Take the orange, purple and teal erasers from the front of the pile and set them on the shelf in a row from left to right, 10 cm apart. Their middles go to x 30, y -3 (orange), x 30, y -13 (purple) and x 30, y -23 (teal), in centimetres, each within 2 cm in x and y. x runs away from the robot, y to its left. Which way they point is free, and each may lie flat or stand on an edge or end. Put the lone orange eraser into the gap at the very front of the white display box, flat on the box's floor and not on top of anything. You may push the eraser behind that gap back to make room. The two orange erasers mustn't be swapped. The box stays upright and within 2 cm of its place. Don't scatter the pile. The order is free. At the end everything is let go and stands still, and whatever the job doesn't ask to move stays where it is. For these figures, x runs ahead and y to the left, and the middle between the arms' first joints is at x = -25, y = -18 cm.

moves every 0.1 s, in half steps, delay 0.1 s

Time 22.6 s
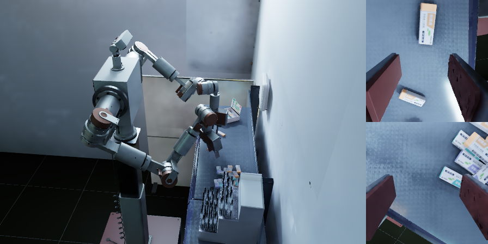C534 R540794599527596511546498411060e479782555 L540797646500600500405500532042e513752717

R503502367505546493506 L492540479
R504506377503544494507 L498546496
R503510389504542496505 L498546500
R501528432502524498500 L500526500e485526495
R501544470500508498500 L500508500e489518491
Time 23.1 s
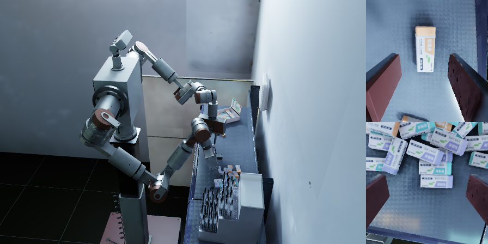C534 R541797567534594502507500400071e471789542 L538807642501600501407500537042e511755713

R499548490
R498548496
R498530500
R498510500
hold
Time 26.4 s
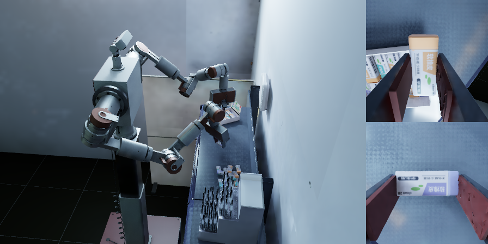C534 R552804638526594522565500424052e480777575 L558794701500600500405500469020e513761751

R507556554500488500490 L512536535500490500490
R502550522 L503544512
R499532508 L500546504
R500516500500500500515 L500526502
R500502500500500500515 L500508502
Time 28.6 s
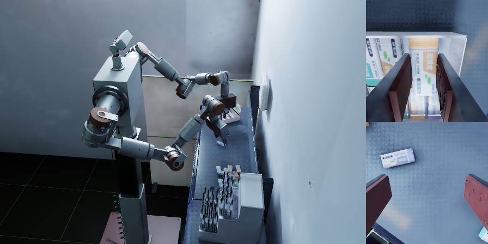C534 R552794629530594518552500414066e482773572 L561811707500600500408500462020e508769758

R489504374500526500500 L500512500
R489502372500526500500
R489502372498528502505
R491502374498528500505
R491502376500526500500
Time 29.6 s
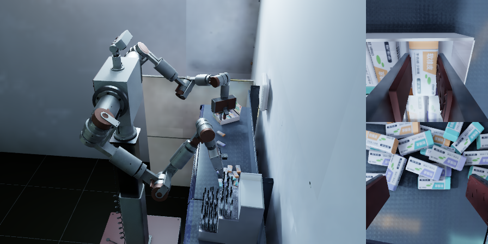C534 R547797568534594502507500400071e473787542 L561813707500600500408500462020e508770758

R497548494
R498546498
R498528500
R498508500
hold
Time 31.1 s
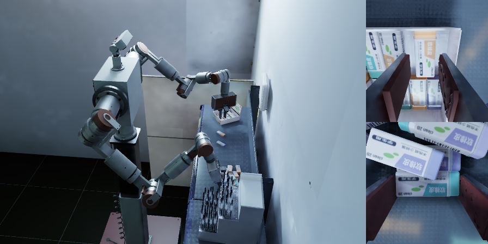C534 R546813568535594503507500400054e464795540 L561807708500600501408500462025e509767758

R500500500500500500490 L502492500
R500502500500500502490
R500500500500500500490
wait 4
R486494499 L491500495500500500521
R472488499 L485500491500498500521
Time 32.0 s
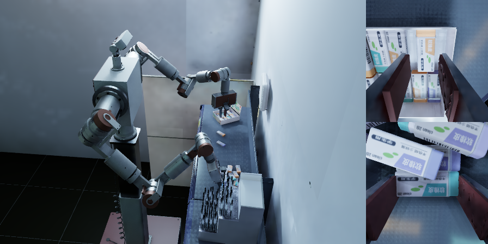C534 R546813567535594503507500400052e464795540 L561804708500600501408500462031e510766757

R476454500 L487516493500498500508
R482422504 L492530497
R499436552500482500490 L496536498
R512466599500462500490 L498536500
R521488623500454500490 L500530500
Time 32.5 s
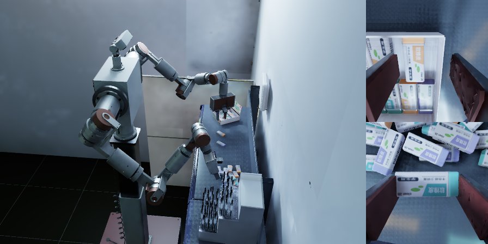C534 R542801577533594507520500402052e470790544 L559810706500600500408500461045e508770757

R525502626500454500490 L500524500
R525508628502456500490 L492512497
R525508628502456500490 L485504495
R525510628500454500490 L483502494
R523512626500452500490 L483500492
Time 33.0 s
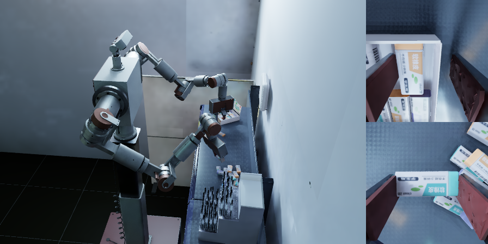C534 R548803607528594519556500417052e476785556 L557813705500600500408500461045e506772757

R515534587500468500490 L490500497
R509556549500486500490
R504550520
R501532506
R500514500500500500515
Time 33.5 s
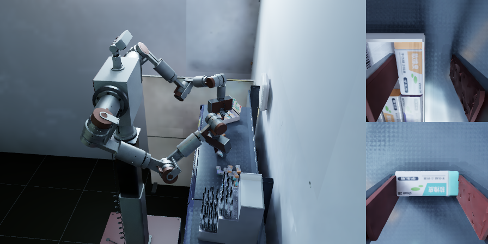C534 R551813623524594524571500430052e477783563 L555813705500600500408500461045e506773757

R500502500500500500515
R500500500500500498508
hold
hold
hold
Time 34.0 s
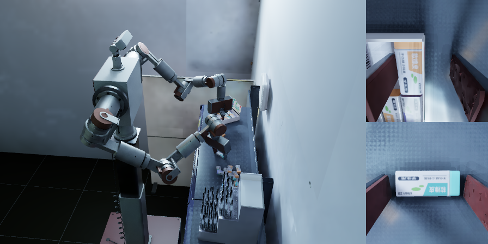C534 R551814623524594524571500430066e477783563 L555813705500600500408500461045e506773757

hold
R498466500 L506492501
R496434498 L510484503
R470410485 L508460503
R441402470 L506438501
R439424470 L521422512
R449446475 L534416523
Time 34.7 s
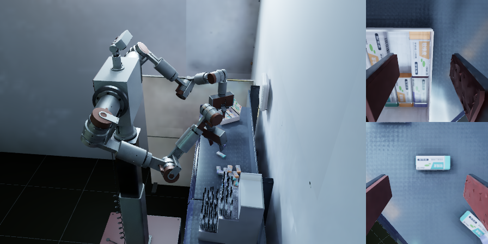C534 R543795619524594524571499430066e480780563 L557804706500600501408500461045e509768757

R473474487 L532430523
R494494497 L526448517
L515474511
L504492504
hold
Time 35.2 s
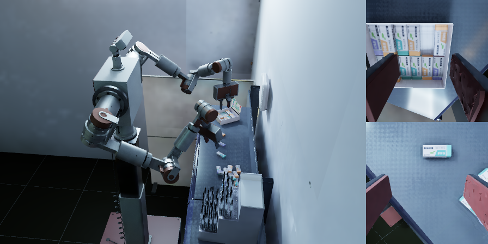C534 R538790617525594524571499430066e480779562 L564791710501600500408501461045e514758757

hold
hold
hold
hold
hold
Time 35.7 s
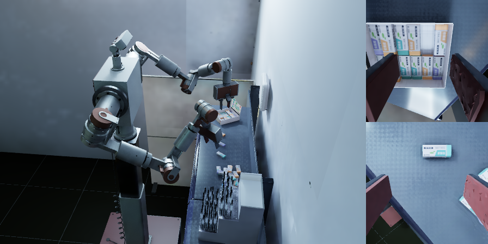C534 R538790617525594524571499430066e480779562 L564790710501600500408501461045e514758757

hold
hold
hold
hold
hold
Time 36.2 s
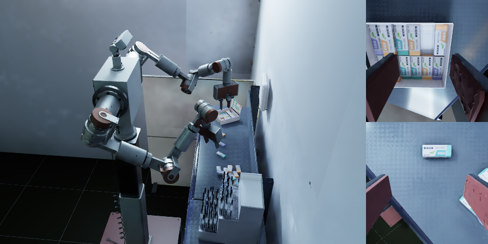C534 R538790617525594524571499430066e480779562 L564790710501600500408501461045e514758757

hold
hold
hold
hold
hold
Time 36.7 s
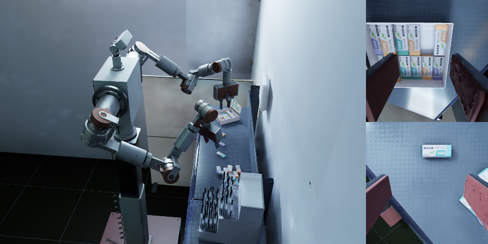C534 R538790617525594524571499430066e480779562 L564790710501600500408501461045e514758757

done
